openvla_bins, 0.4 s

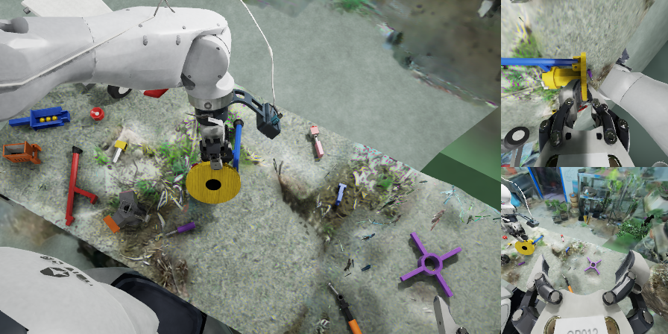R 295 163 565, 12 -81 58, 99 12 -5, 126. L -63 -4 877, 3 75 66, 2 66 -75, 9. Camera 956, 0 -34 -94

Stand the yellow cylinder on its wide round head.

128 128 128 128 128 128 255 105 142 106 168 146 133 0
